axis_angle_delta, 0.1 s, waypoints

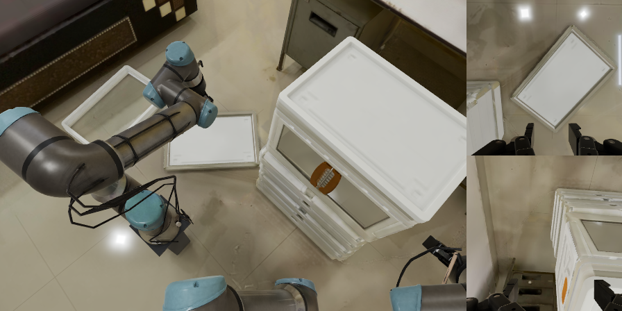R 378 -371 837, 49 -1 -87, 1 100 0, 87. L 426 473 575, 19 -1 -98, 9 100 1, 44. Camera -7 -60 1572, 31 27 -91, 66 -75 0

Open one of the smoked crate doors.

right gripper: 8.7
left position: -0.7 -10.6 5.2; rotation: 0.23 0.93 0.29 1.5; gripper: 4.4
